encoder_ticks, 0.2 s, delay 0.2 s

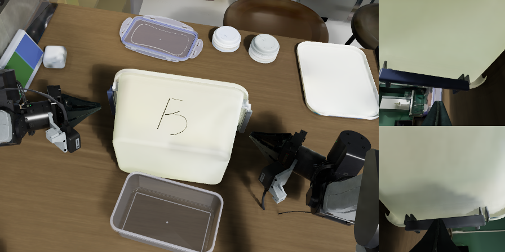R joints -10 126 52 59 -74 -99, 438 -139 92, 43 90 -7, 12 2 99, 0. L joints 19 124 62 23 76 114, 454 217 85, 50 -86 -15, -28 1 -96, 0. Camera 2 -3 719, 57 1 -82, 14 -99 8
1939,3478,2637,2715,1211,927,0,2266,3458,2753,2314,2917,3349,0

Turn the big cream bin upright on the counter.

1939,3477,2637,2715,1211,925,0,2266,3451,2751,2318,2916,3349,0
